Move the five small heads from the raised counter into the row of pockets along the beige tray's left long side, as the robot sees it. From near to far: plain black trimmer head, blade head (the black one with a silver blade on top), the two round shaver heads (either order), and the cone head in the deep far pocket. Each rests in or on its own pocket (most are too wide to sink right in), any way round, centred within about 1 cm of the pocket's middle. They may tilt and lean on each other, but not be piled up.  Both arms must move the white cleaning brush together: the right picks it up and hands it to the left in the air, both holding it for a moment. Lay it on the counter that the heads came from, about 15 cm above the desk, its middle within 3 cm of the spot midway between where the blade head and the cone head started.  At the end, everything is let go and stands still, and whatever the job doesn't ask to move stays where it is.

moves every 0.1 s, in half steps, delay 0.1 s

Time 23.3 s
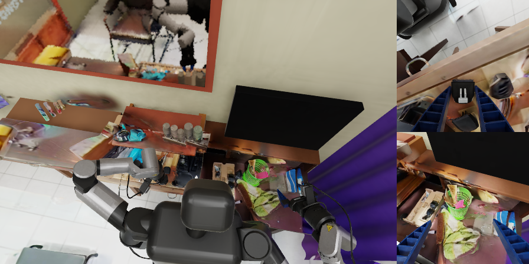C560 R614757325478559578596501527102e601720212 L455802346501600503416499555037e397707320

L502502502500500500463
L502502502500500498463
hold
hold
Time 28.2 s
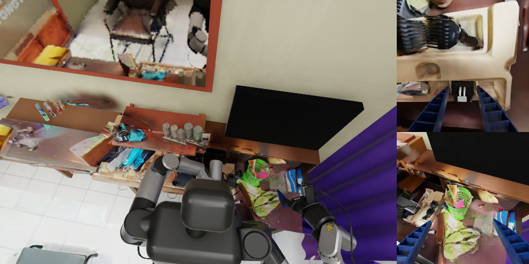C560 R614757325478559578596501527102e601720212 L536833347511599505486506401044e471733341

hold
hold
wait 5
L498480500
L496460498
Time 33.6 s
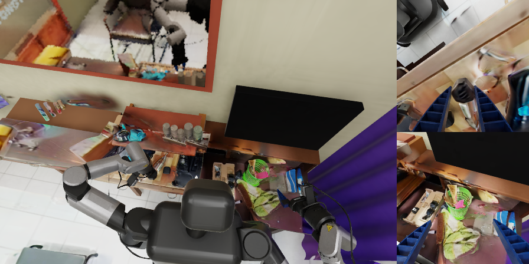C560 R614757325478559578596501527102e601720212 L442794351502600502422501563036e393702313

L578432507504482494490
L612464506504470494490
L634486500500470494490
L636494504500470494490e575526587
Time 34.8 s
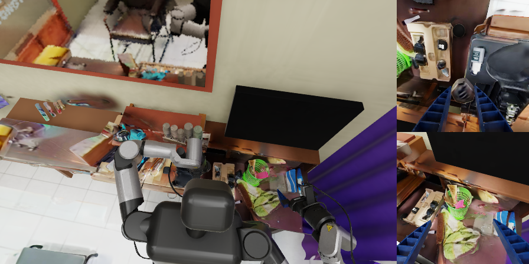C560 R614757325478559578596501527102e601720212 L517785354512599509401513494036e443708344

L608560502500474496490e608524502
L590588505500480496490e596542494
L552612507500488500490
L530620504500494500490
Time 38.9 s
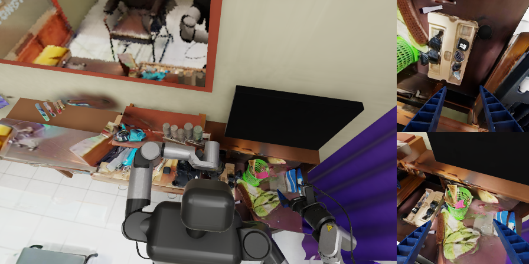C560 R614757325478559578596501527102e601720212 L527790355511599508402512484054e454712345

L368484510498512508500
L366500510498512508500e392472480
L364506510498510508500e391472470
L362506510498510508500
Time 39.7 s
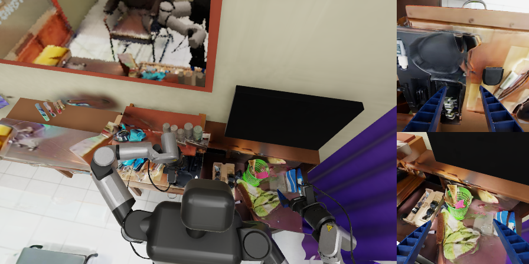C560 R614757325478559578596501527102e601720212 L473787360502600505400502504054e413704334

L438506501498504504500
L454504501498502504500
L476502498
L488502498
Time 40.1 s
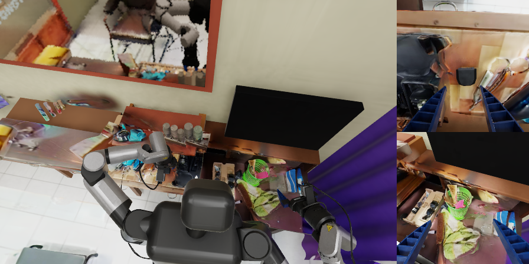C560 R614757325478559578596501527102e601720212 L464788360501600504400500507054e407703329

L496500498
L496500498
L496500500
L496500500
L496500500
L496500498
L496500498
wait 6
L500520502
L498540502500502500500
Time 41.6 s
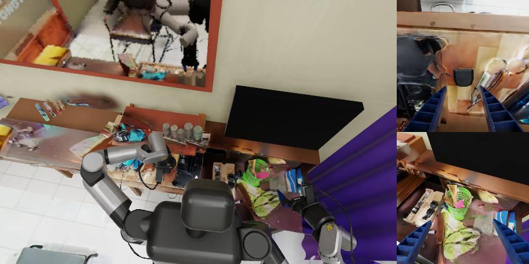C560 R614757325478559578596501527102e601720212 L463788360500600504400500507054e406703329

L500550500
L500546502
L502540502
L502536502
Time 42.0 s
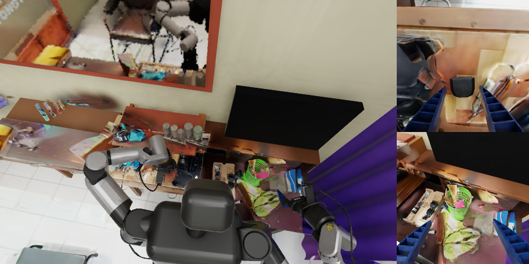C560 R614757325478559578596501527102e601720212 L463797360500600504400500508054e407707330

L502520500500500498460
L500508500500500498460
L500502502500500500460
L500502500500500500460
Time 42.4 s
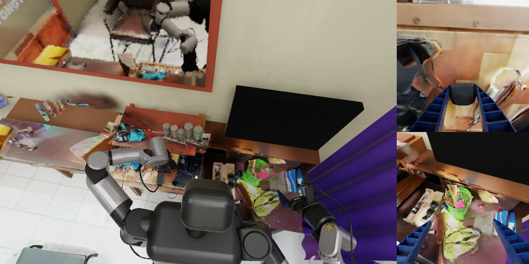C560 R614757325478559578596501527102e601720212 L463800360501600503400500507041e407709330

L500502500500500500460
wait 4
L500478500
L500456500
L526426496
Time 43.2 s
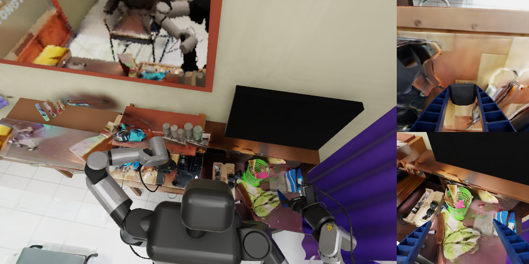C560 R614757325478559578596501527102e601720212 L463798360500600503400500507041e407707330

L550410489
L594438480504504496490
L624472474506506494490
L635492464504506494490
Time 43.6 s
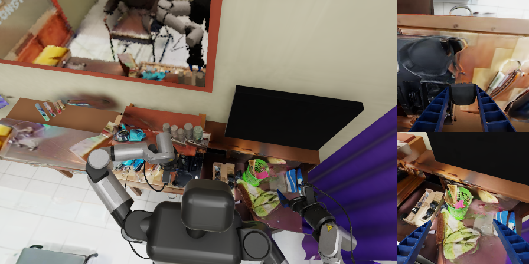C560 R614757325478559578596501527102e601720212 L479785355502600504400502507041e417703335

L637494466504506496490
L637496468504506496490
L635496468504504496490
L633506468502504494490e624492516
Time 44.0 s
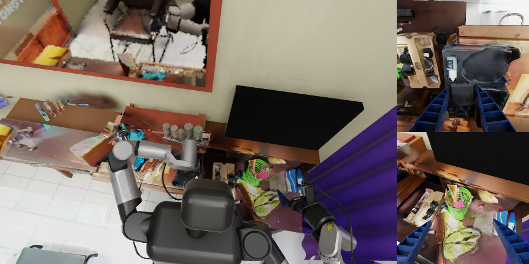C560 R614757325478559578596501527102e601720212 L506785348505600506400504508041e439704343

L633514466502504494490e626496506
L611550466
L597580464504502498490
L560610469
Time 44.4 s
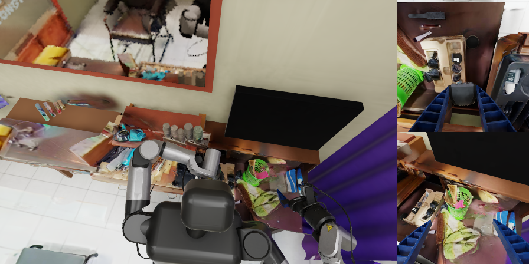C560 R614757325478559578596501527102e601720212 L528792343508599508401507510041e458706344

L534622473
L512612482
L506594484
L502564490e508552494
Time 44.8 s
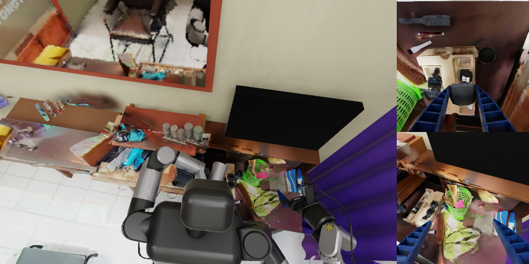C560 R614757325478559578596501527102e601720212 L535816338508599508401507510041e469720343

L502544490e502542496
L504520494
L502506498
hold
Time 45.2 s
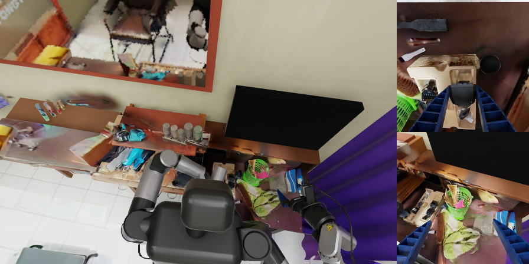C560 R614757325478559578596501527102e601720212 L535822337508599508401507510041e470726342

hold
L502512504
L502524506
L500528502
L500526500
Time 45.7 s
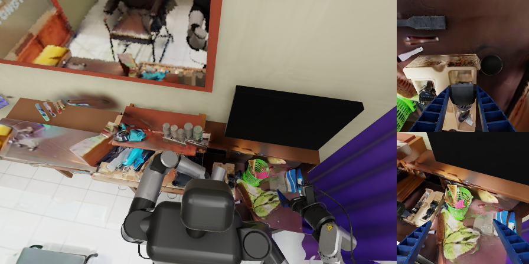C560 R614757325478559578596501527102e601720212 L535825338508599508401507510041e471728342

L502524500
L502522498
L502512498500502500514
L500504498500502500506e496512498
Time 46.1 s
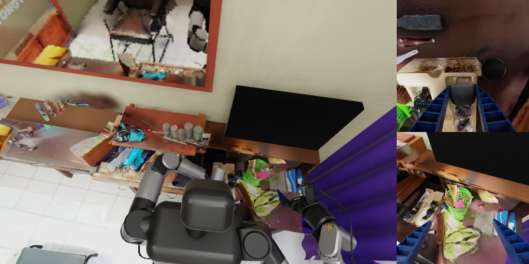C560 R614757325478559578596501527102e601720212 L535829338508599508401507510042e471730341

Le496508500
hold
hold
hold
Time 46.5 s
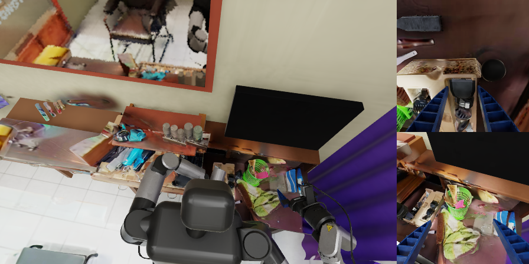C560 R614757325478559578596501527102e601720212 L535829337508599508401507511047e471731341

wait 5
R488514502498488498500 L500478498
R476530502498476498500 L498458498
R458554505496458496500 L496424504502506496500
R444570507496446496500 L494398508502512494500
R436580509494438496500 L492376514506522492500
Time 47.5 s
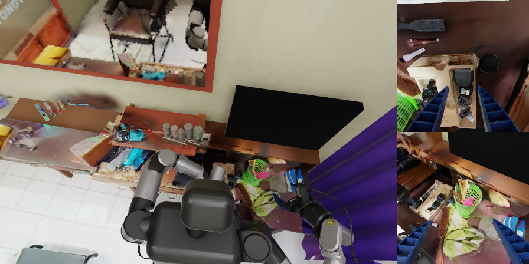C560 R606767325460562567585498553102e608723220 L534815337510599508402509515047e465723343

R434584509492436494500 L490368516508528492500e444434513
R434586509492434492500 L470380518514544490500e420440507
R434588507494434492500 L456394519520558486500
R436594505492436488488 L442422517524562486491
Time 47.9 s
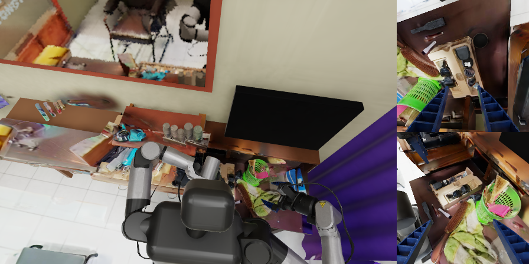C560 R594783327439567543556497583102e619726234 L530793340519598511410513542047e453711345

R436600505492436486488e544494621 L440442513524562488491
R440604503494436482475 L436460511524562490495
R446610503494440478481 L436466513524562488500
R448604505498446476467 L442476511520552490491e389510460
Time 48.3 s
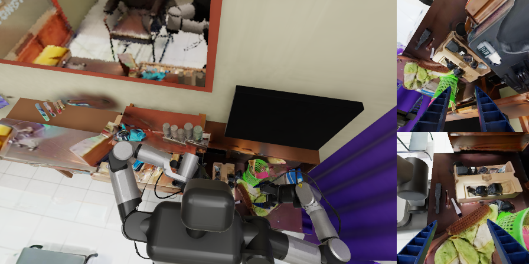C560 R583805327436576510513498599078e626728257 L518781343535593515442508581038e430705341

R450598505500450476476 L450482509516542492491e409512457
R458582503500462480470 L466488503512530494495
R464568503502470484482 L476492504508518496500
R476548500500480490484 L490496500502508498500
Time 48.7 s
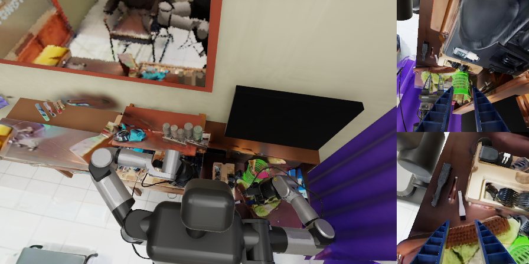C560 R574826327452587490479499598034e623739273 L509777344544588514470500595030e413705334

R482532498500486494492e492508530 L496500500
R494516502500494496495e498496518
R500506500
hold
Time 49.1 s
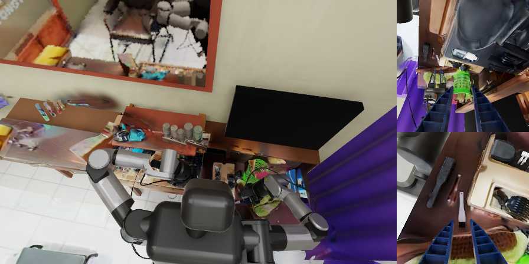C560 R572830327454588488473500596026e622742278 L508777344545588514471500596030e412705333

hold
hold
R494516496
R488530494
R480536492
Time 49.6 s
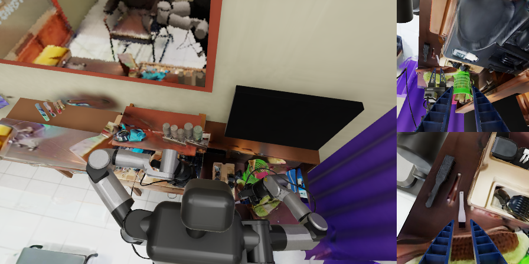C560 R571833326455588487473500596026e621743278 L508777344545588514470500595030e412705333

R480536492
R482532492
R484528494
R490516496
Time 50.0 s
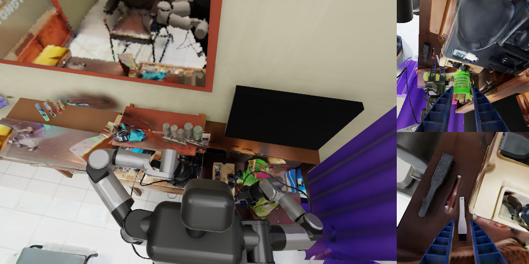C560 R568839325455588487473500596026e619747278 L508777344545588514470500595030e412705333

R496506498
hold
hold
R500504502
R500506502
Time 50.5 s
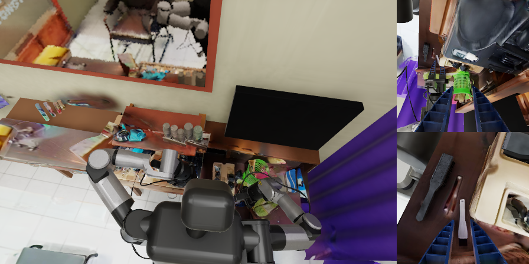C560 R567840325455588487473500596026e618748278 L508777344545588514470500595030e412705333

R500502500502498500475
R500500502502498500475
R500500500500500500489
R500500500500500500489
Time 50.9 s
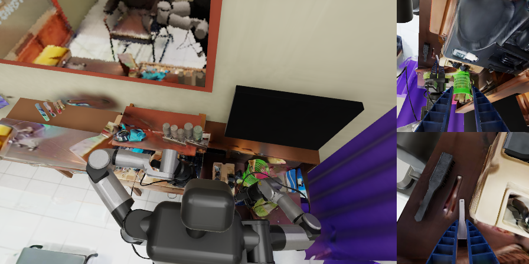C560 R567841325455588487473500596013e619747278 L508777344545588514470500595030e412705333

R500500500500500500489
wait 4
R510482504
R518462506
R526438514
R528424518
R489416536500500504490
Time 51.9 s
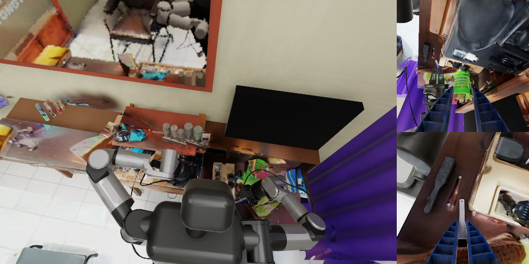C560 R571830327454588487473500596013e621744280 L508777344545588514470500595030e412705333

R445416549498498508490
R415416557500496512490
R409418559500496512490e483484574
R407420558498496512490e479478580
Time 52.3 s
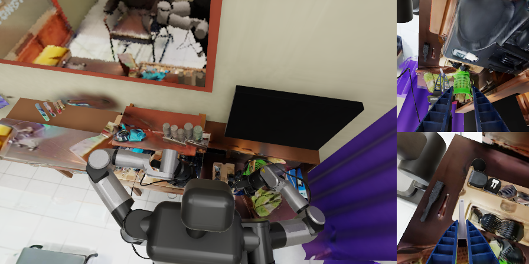C560 R556813336448584484473501596013e619741289 L508777344545588514470500595030e412705333

R411420559500496510490
R409420555500496510490
R407420554498498510490
R407428536498498508490e463474567
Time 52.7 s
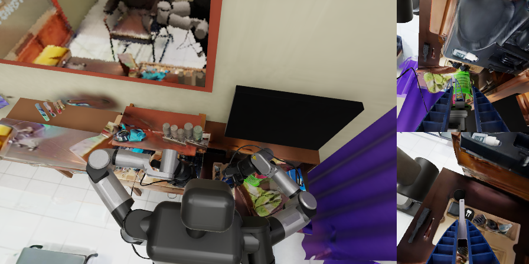C560 R541799346443580483472501596013e614738302 L508777344545588514470500595030e412705333

R408434519500498506490e469464557
R422448501
R430458487
R448472485
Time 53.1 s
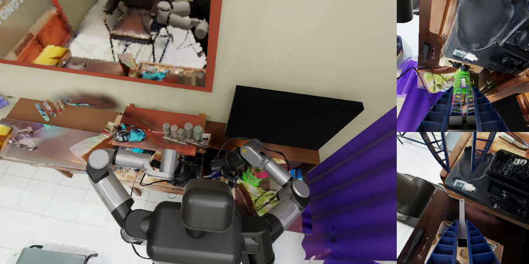C560 R523788349440578482472501596013e608734313 L508777344545588514470500595030e412705333

R464480489e494472518
R484490496e500472510
hold
hold
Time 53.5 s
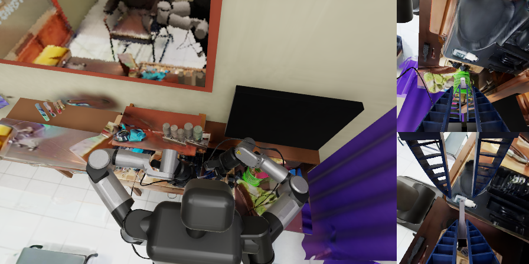C560 R517784347440578482471500596013e606731315 L508777344545588514470500595030e412705333

hold
hold
L506510502
L512520504
L516528502
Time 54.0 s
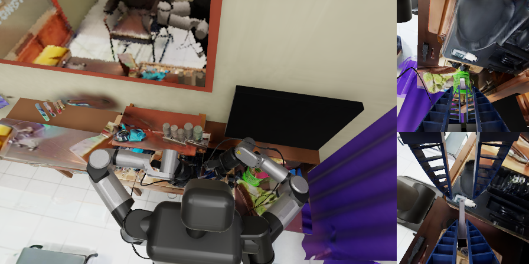C560 R517784347440578482471500596013e606730315 L509778345545588514470500595030e412706334

L516528504
L512524502
L510522502
L506514502500500500470
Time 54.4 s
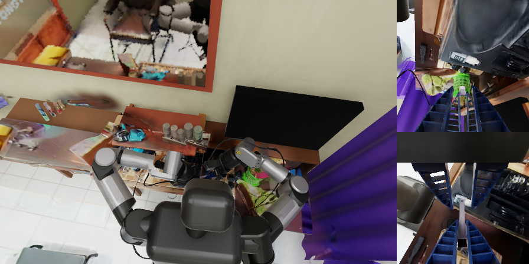C560 R517784347440578482471500596013e606730315 L512784345545588514470500595030e415709336

L502506500500500500470
L502500500500500500483
L502500500500500500492
L502500500500500500492
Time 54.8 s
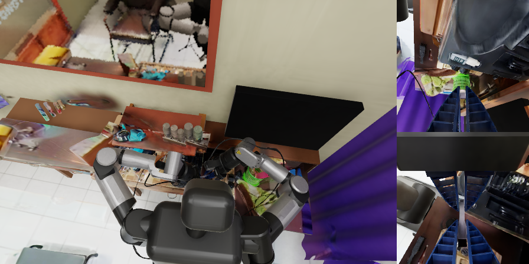C560 R517784347440578482471500596013e606730315 L512784345545588514470500595009e416710336

L500500500500500500492
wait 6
R500500500500498502523
R500500500500498502523
R500500500500500500517
hold
hold
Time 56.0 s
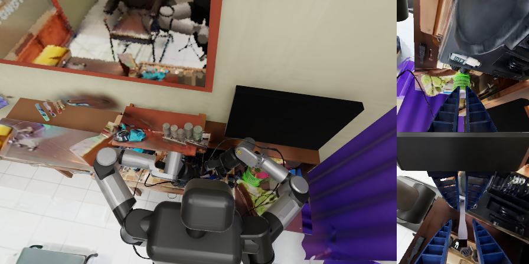C560 R517784347440578481470500595034e606730315 L512784345545588514470500595009e416710336

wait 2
R518488508
R536474511
R568464519500508500500 L482496494
R590462519500516502500e551450453 L462492489
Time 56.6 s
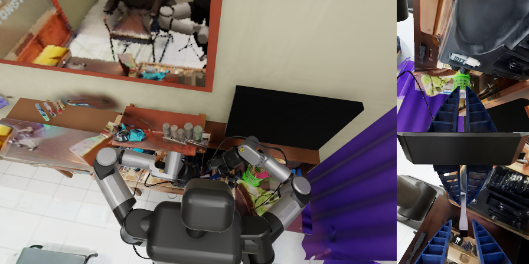C560 R524779348440577482471500596034e611727311 L511784345545588514470500595009e413709334

R614484506500532504500e575448413 L426490493498500506492
R628506494500544504500 L398492502496498510492
R616516482498540502500 L380494514494494512492
R598514484498534502500 L376496516494494514492e433486425
